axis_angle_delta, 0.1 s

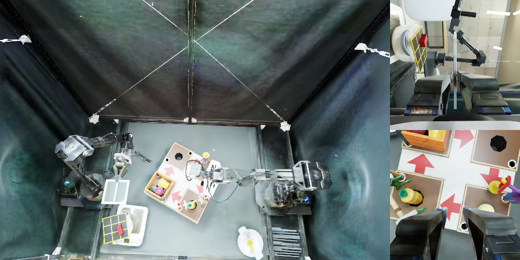R 18 -79 220, 12 36 -93, 97 -26 2, 19. L 8 317 201, -100 0 1, 1 0 100, 4. Camera -220 -21 1244, 43 -1 -90, 3 -100 3

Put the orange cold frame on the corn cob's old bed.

right position: 1.4 7.5 -1.1; rotation: 0.68 -0.13 -0.72 7.1; gripper: 1.9
left position: 0.0 0.0 0.0; gripper: 0.0
